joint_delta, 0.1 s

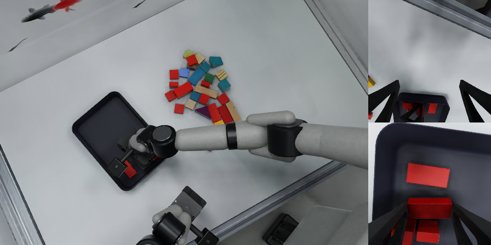R joints -37 -17 -45 -51 -32 37 -63, 511 161 30, -1 34 -94, 100 2 -1, 60. L joints -4 74 -8 -141 -24 -51 -93, 301 190 126, -3 2 -100, -2 100 2, 89. Camera 345 118 1041, 12 -13 -98, -75 -66 0

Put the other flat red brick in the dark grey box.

R502490510518491488504495
